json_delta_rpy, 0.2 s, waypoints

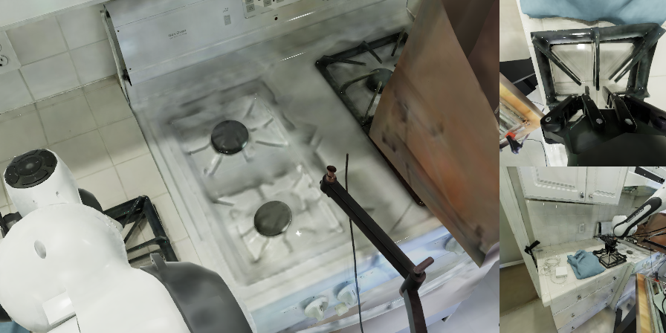R 208 429 54, 2 1 -100, 56 83 2, 29. Camera 19 -39 1013, 46 31 -83, 56 -83 0

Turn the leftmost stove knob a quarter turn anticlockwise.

{"arm": {"position": {"x": 1.8, "y": -4.3, "z": 31.6}, "grip": 0.00}}
